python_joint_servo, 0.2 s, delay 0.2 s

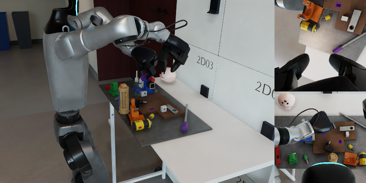R joints -106 -69 100 -13 15 47 30, 331 -163 221, -23 -7 -97, 93 26 -24, 34, tips -16 63 128, -16 106 125, -50 44 59. L joints -100 44 -122 -6 1 13 23, 329 29 130, 19 6 -98, 29 -96 0, 12, tips 7 74 121, 9 94 127, 46 41 54. Camera -90 -920 514, 34 85 -40, 93 -37 1
right.servo_j([-1.853, -1.200, 1.746, -0.232, 0.264, 0.823, 0.524])
right.gripper.move(0.034)
right.move_thumb(-0.016, 0.063, 0.128)
right.move_index(-0.016, 0.106, 0.125)
right.move_middle(-0.050, 0.044, 0.059)
left.servo_j([-1.743, 0.765, -2.126, -0.109, 0.018, 0.222, 0.400])
left.gripper.move(0.012)
left.move_thumb(0.007, 0.074, 0.121)
left.move_index(0.009, 0.094, 0.127)
left.move_middle(0.046, 0.041, 0.054)

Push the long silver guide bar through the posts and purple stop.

right.gripper.move(0.040)
right.move_thumb(-0.016, 0.064, 0.128)
right.move_middle(-0.050, 0.044, 0.058)
left.servo_j([-1.632, 0.493, -2.110, 0.124, 0.074, 0.225, 0.459])
left.gripper.move(0.000)
